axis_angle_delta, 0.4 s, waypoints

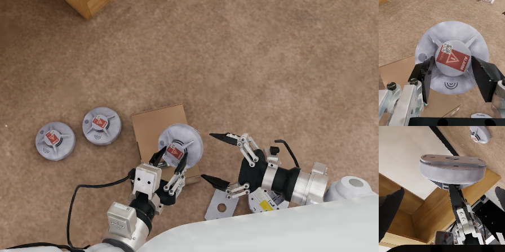R 333 -33 226, 50 85 -18, -67 25 -70, 97. L 347 28 223, 73 -51 -46, -50 -85 15, 46. Camera 102 37 1192, 30 -5 -95, -16 -99 0

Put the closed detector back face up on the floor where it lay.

right position: -1.5 -2.2 0.6; rotation: 0.68 0.35 0.64 0.4; gripper: 9.8
left position: 4.4 -4.0 0.4; rotation: 0.79 0.31 -0.53 11.6; gripper: 0.1
